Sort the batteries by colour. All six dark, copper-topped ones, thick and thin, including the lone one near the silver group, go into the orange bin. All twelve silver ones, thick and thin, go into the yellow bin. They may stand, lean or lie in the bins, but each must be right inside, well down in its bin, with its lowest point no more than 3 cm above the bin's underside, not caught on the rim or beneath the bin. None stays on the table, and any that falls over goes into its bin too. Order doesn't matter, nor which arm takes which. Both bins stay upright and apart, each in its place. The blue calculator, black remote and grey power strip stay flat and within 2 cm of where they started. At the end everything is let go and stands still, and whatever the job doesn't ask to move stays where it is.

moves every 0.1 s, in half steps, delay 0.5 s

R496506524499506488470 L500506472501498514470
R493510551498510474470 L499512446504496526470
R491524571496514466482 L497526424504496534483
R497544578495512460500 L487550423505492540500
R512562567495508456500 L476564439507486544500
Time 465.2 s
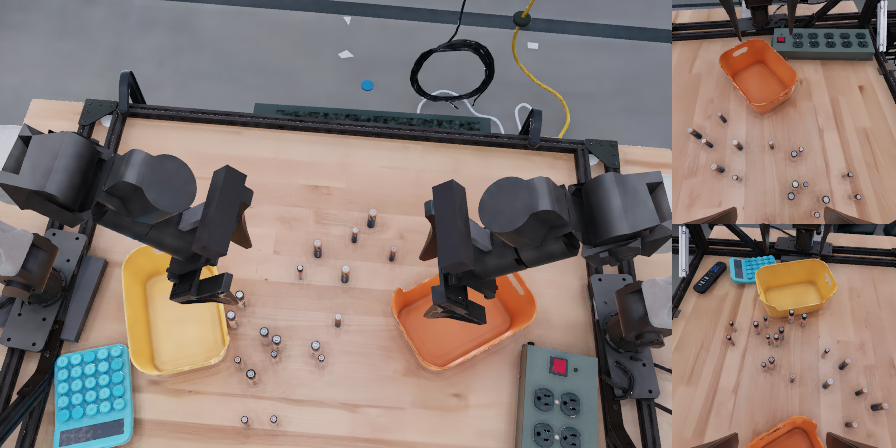C564 R532684317426567501500498600074 L476682320574567489484501401074

R516572559495504458500 L475572448509484542500
R514574557494504462500 L479572449508486536500
R512574559494504464500 L479576449508486534500
R511556539494502472500 L484556469508488526500
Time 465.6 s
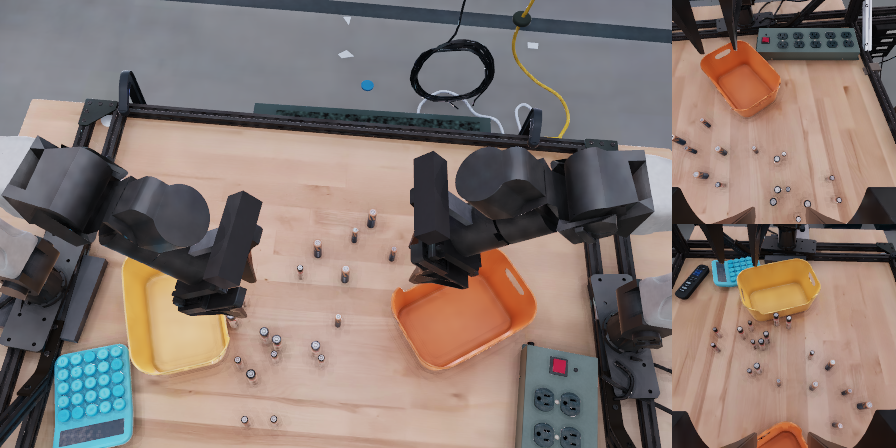C564 R528682326430571506507499600044 L479680309569571487481500402044

R510560533496500476500 L486560473507488522500
R510566529495500478500 L488566473505490520500
R506580538494502476500 L488580465505490522500
R507596542494504474500 L490596463508492524500
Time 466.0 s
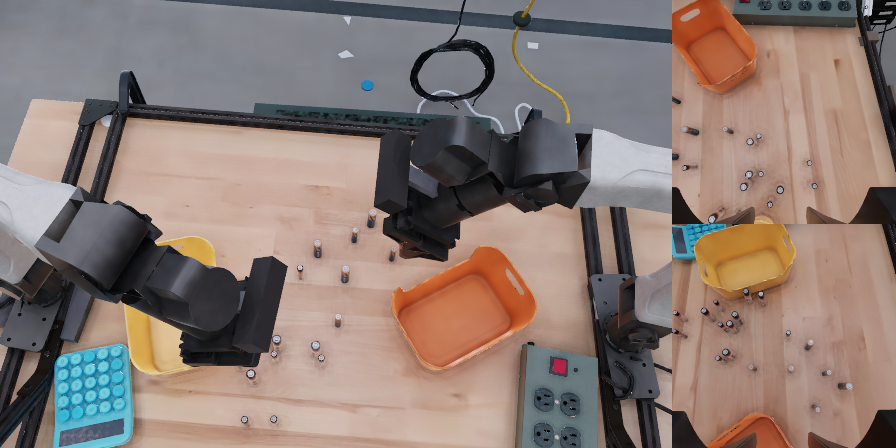C564 R528691337443582509513499599044 L477689298556582490484499401044

R504602538496504476500 L492602466505492520500
R504602530497504480500 L494602472505492518500
R508606524497502482500 L493606480505492514500
R509610521499504484500 L493612484505494514500
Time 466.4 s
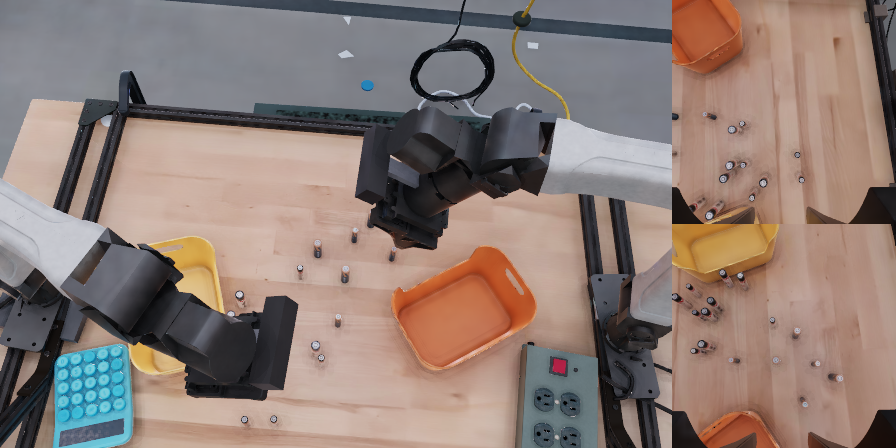C564 R528699343452587509516498599044 L476697291549587492487499401044

R509606519499502486500 L489610489505496514500
R509582515499502490500 L494584494503496510500
R507570514499502492500 L494572496500496506500
R509562511502502494500 L494564496
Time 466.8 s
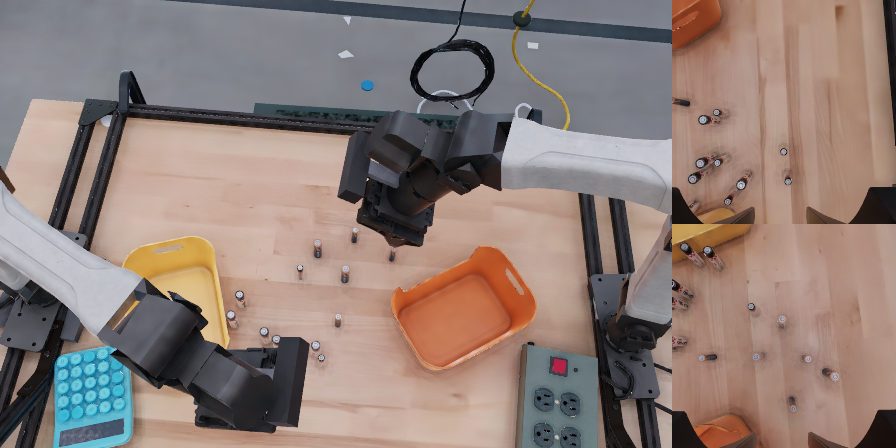C564 R527711349460591508518499598044 L475710285541591495488499401044

R511564509502502494500 L490564499500498506500
R514564507499502490500 L488564501503498508500
R516558505499502490500 L486558501503498510500
R514550505499502490500 L484552501503498508500
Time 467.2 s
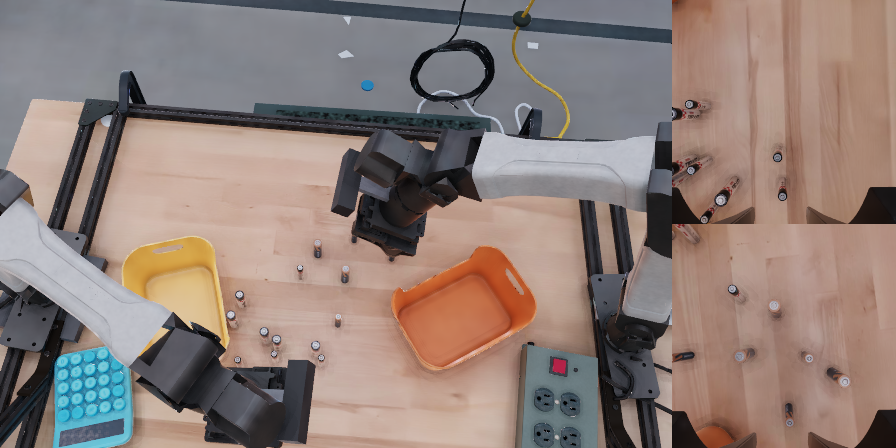C564 R528724350465593507519499598044 L475722284536593497490501401044

R518546505499502492500 L484548503503498508500
R518548503497502490500 L482548503503500508500
R520550503497502490500 L482550505505500510500
R522550503497502488500 L480550505505500510500
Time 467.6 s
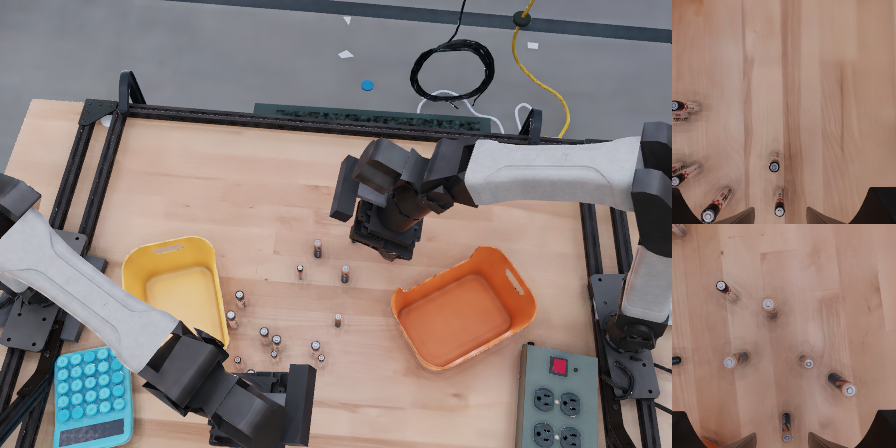C564 R527729351465593508520499598044 L476728283537593496490500400044

R522542501497502490500 L480544505505500510500
R522536501497502490500 L478538507505500510500
R522532501497502490500 L480532507505500510500
R522530501497502490500 L480530507505498510500
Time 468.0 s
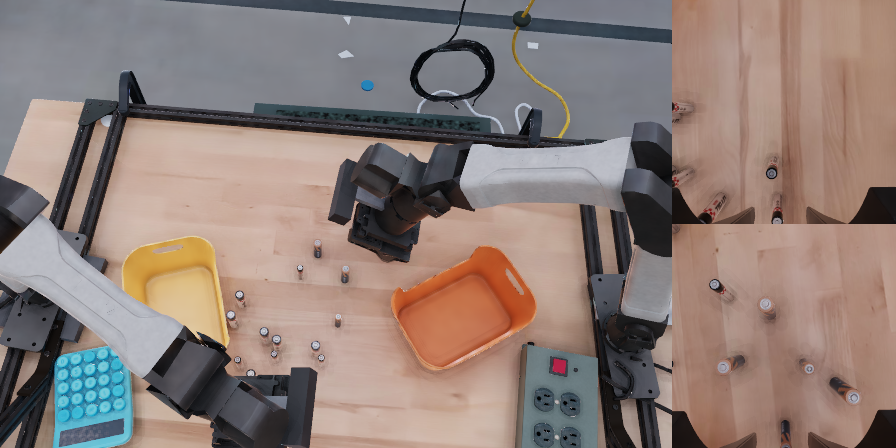C564 R527732351464593509520498598044 L476731283537593496491499400044

R522530501497502490500 L478530507505498510500
R522530501497502490500 L478530507505498510500
R520526501497500490500 L480528507503500508500
R514518501499500492500 L486518505502500506500
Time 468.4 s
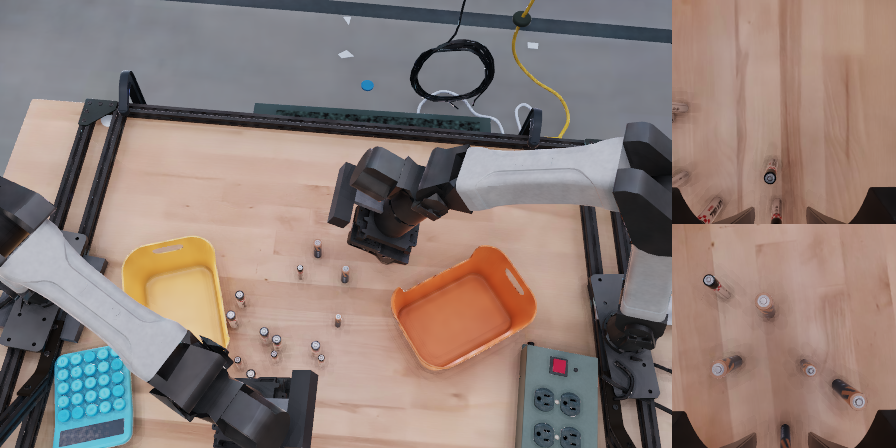C564 R527734352465593509520498598044 L476733283537593496491499400044

R508506499 L494506502
R504500500
L504496498
L504496498
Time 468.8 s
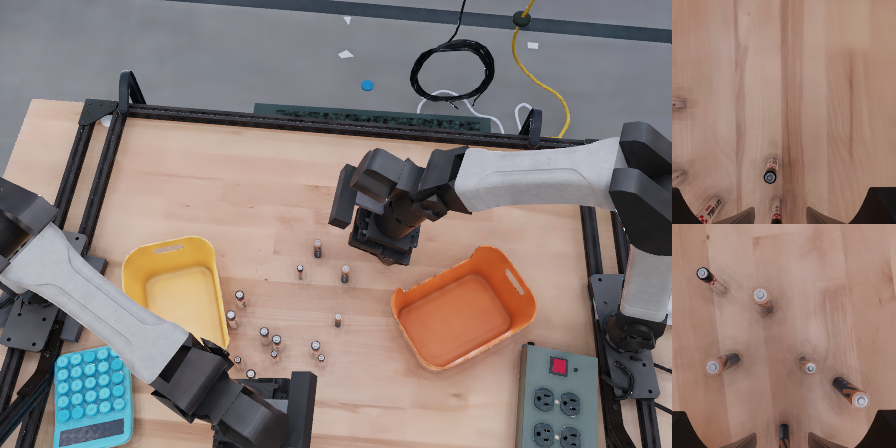C564 R528736352467594508520499598044 L475735283535594497491500400044

L502496498
L502496498
L504496498
L504496498
